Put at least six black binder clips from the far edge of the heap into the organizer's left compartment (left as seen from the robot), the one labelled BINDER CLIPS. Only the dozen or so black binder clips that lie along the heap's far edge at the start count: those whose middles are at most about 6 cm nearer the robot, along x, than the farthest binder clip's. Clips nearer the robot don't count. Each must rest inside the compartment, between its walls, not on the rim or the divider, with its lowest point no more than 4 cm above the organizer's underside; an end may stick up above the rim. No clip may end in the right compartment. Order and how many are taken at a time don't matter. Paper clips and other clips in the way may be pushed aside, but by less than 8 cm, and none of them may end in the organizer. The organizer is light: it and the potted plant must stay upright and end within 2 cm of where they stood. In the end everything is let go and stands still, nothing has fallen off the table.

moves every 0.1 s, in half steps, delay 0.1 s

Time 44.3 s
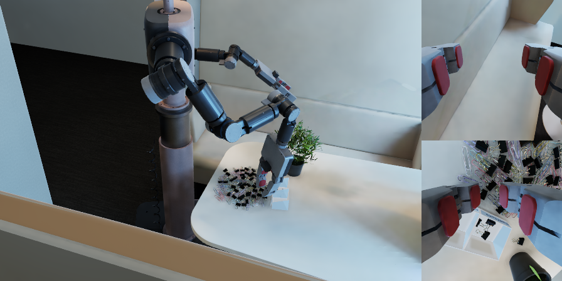C533 R555795615482597513465481592037e517700584 L611779796576565504505501400105e472719792 E500561

hold
R496502506
R493502514
R491504516
R491504516
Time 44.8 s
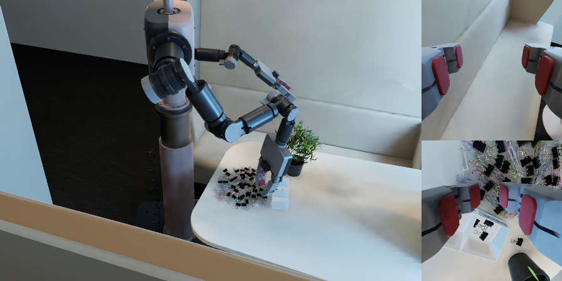C533 R555795616482597513465481592037e517701584 L611779796576565504505501400105e472719792 E500561

R491508514
R491512514
R493514510
R498514504
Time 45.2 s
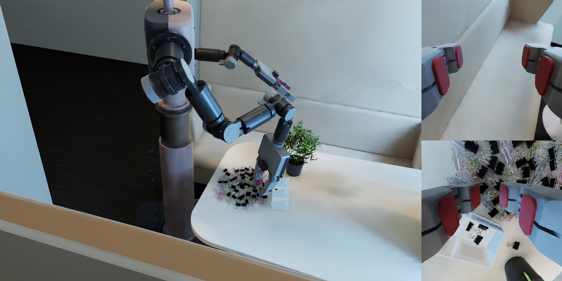C533 R553797619482597513465481592037e515702585 L611779796576565504505501400105e472719792 E500561

R500510500
R500508500
R500506500
hold
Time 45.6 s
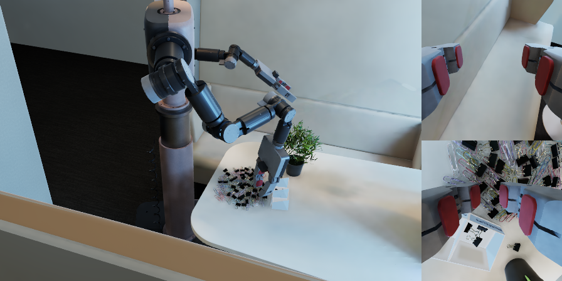C533 R553799619482597513465481592037e515702586 L611779796576565504505501400105e472719792 E500561

R496502496
R494502492
R491502485
R487502483
